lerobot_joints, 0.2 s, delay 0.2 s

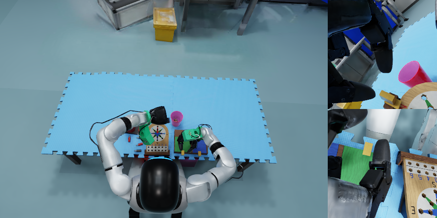R joints -41 -57 60 17 17 -4 43, 230 -126 112, -78 22 -59, 51 76 -40, 33, tips 5 66 126, 2 107 120, -42 46 51. L joints -104 41 -119 12 9 -12 26, 355 12 197, 39 6 -92, 0 100 7, 26, tips -5 -71 128, -6 -105 123, -46 -48 60. Camera -132 -2 1105, 52 -1 -85, 1 -100 2
{"right_j1.pos": -40.5, "right_j2.pos": -56.7, "right_j3.pos": 59.5, "right_j4.pos": 16.9, "right_j5.pos": 17.3, "right_j6.pos": -4.5, "right_j7.pos": 43.5, "right_grip.pos": 34, "right_thumb_x.pos": 5.4, "right_thumb_y.pos": 65.9, "right_thumb_z.pos": 126.1, "right_index_x.pos": 2.1, "right_index_y.pos": 107.3, "right_index_z.pos": 119.6, "right_middle_x.pos": -42.2, "right_middle_y.pos": 46.0, "right_middle_z.pos": 50.9, "left_j1.pos": -103.5, "left_j2.pos": 41.1, "left_j3.pos": -119.3, "left_j4.pos": 12.4, "left_j5.pos": 9.3, "left_j6.pos": -12.2, "left_j7.pos": 25.8, "left_grip.pos": 27, "left_thumb_x.pos": -5.1, "left_thumb_y.pos": -71.4, "left_thumb_z.pos": 128.0, "left_index_x.pos": -6.1, "left_index_y.pos": -104.5, "left_index_z.pos": 123.1, "left_middle_x.pos": -46.2, "left_middle_y.pos": -48.0, "left_middle_z.pos": 60.0}

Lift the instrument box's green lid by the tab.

{"right_j1.pos": -36.7, "right_j2.pos": -59.8, "right_j3.pos": 59.5, "right_j4.pos": 8.4, "right_j5.pos": 3.3, "right_j6.pos": -15.3, "right_j7.pos": 29.0, "right_grip.pos": 33, "right_thumb_x.pos": 5.6, "right_thumb_y.pos": 66.7, "right_thumb_z.pos": 126.0, "right_index_x.pos": 2.3, "right_index_y.pos": 106.8, "right_index_z.pos": 119.4, "right_middle_x.pos": -42.2, "right_middle_y.pos": 46.0, "right_middle_z.pos": 50.9, "left_j1.pos": -103.5, "left_j2.pos": 41.2, "left_j3.pos": -119.2, "left_j4.pos": 12.3, "left_j5.pos": 9.3, "left_j6.pos": -12.2, "left_j7.pos": 25.8, "left_grip.pos": 34, "left_thumb_x.pos": -4.9, "left_thumb_y.pos": -72.2, "left_thumb_z.pos": 127.8, "left_index_x.pos": -5.9, "left_index_y.pos": -104.1, "left_index_z.pos": 123.0, "left_middle_x.pos": -46.2, "left_middle_y.pos": -48.0, "left_middle_z.pos": 60.0}
